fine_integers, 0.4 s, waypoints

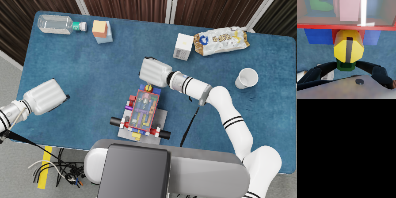R 509 3 120, 27 -3 -96, 11 99 0, 31, tips -10 73 129, -9 127 135, -15 88 81, -33 87 76, -52 92 73. L 336 303 201, 1 0 -100, 72 -70 1, 0, tips -8 90 130, -5 112 139, 6 89 89, 23 90 84, 42 97 82. Camera 197 -20 1105, 21 3 -98, 13 -99 0
50928,254,11987,1551,28620,-256,3137,-1005,7302,12933,-853,12671,13528,-1499,8801,8076,-3280,8735,7576,-5193,9235,7276,33581,30325,20062,28888,12209,52,0,-759,8987,13038,-533,11249,13900,558,8894,8880,2342,8995,8410,4193,9684,8166

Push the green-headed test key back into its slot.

50757,326,12057,1583,30019,-183,2364,-1002,7282,12938,-852,12655,13523,-1499,8801,8075,-3282,8734,7586,-5193,9235,7276,33592,30344,20066,28889,12208,51,0,-756,8954,13057,-533,11239,13894,558,8894,8880,2342,8995,8410,4193,9684,8166
